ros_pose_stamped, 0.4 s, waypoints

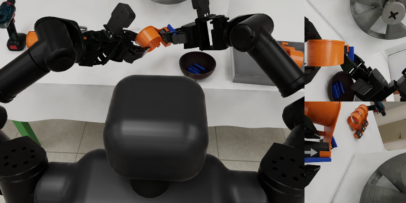R 611 -33 133, 57 72 -40, 73 -67 -16, 50. L 533 60 149, 73 -56 -39, -69 -64 -35, 47. Camera -216 -22 685, 68 5 -74, 5 -100 -2
right_pose: {position: {x: 0.6113, y: -0.0325, z: 0.1332}, orientation: {x: -0.781, y: -0.297, z: -0.471, w: 0.281}}
right_gripper: {position: 0.0495}
left_pose: {position: {x: 0.5335, y: 0.0599, z: 0.1494}, orientation: {x: 0.722, y: -0.420, z: 0.545, w: 0.073}}
left_gripper: {position: 0.0465}

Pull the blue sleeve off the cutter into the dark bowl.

right_pose: {position: {x: 0.6168, y: -0.0455, z: 0.1632}, orientation: {x: -0.781, y: -0.296, z: -0.470, w: 0.284}}
right_gripper: {position: 0.0363}
left_pose: {position: {x: 0.5365, y: 0.0633, z: 0.1503}, orientation: {x: 0.723, y: -0.410, z: 0.551, w: 0.066}}
left_gripper: {position: 0.0001}
